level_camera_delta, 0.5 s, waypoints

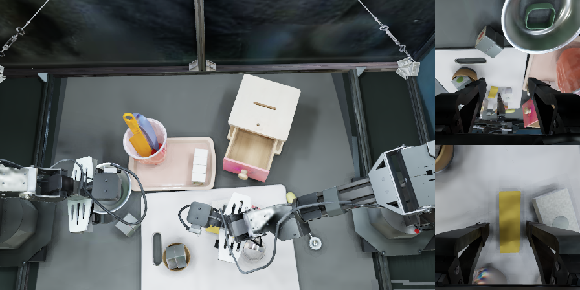R 27 976 139, -27 96 8, 24 -1 97, 42. L -218 867 186, 50 86 2, -4 0 100, 55. Camera 995, 1 94 35, 100 -1 0

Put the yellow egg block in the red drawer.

R499502500500500500501 L500500500500500500501
